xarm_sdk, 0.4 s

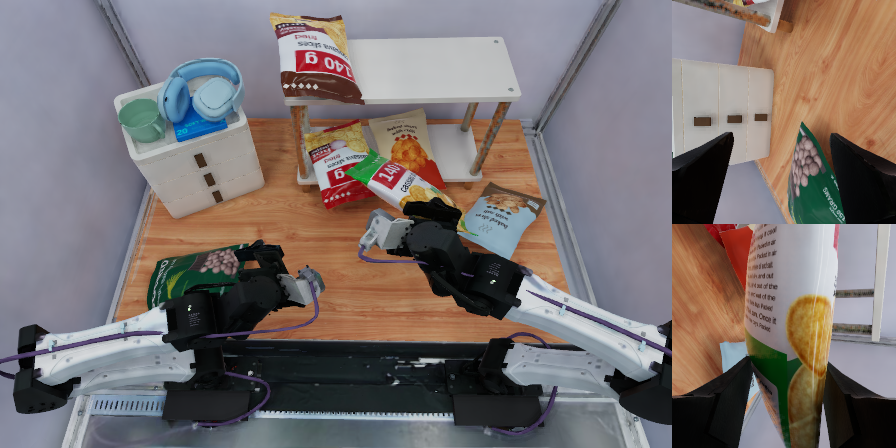R 253 -146 284, 92 18 -36, 39 -26 88, 54. L 189 168 205, 86 -30 -42, -50 -32 -80, 82. Camera -166 13 953, 51 2 -86, 2 -100 -2
right.set_servo_cartesian([253.1, -145.9, 284.4, 112.0, -18.1, 93.7])
right.set_gripper_position(554)
left.set_servo_cartesian([188.6, 168.5, 205.1, -117.4, -25.3, -97.0])
left.set_gripper_position(839)

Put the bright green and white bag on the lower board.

right.set_servo_cartesian([276.4, -176.7, 259.5, 115.9, -15.8, 67.5])
right.set_gripper_position(500)
left.set_servo_cartesian([173.2, 204.0, 154.5, -118.5, -12.6, -71.1])
left.set_gripper_position(847)
